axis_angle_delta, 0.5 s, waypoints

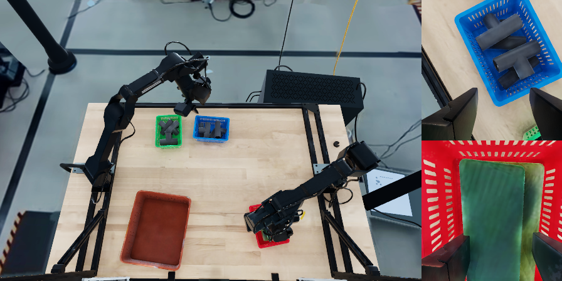R -168 -200 49, -13 -2 -99, -19 98 1, 46. L 270 64 159, -15 -34 -93, -86 51 -5, 42. Camera -297 13 1031, 43 0 -90, 1 -100 0

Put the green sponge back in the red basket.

right position: 0.0 0.1 -1.6; rotation: 0.13 0.03 -0.99 0.4; gripper: 6.1
left position: 0.1 0.0 0.0; rotation: -0.09 -0.34 -0.94 0.5; gripper: 4.3
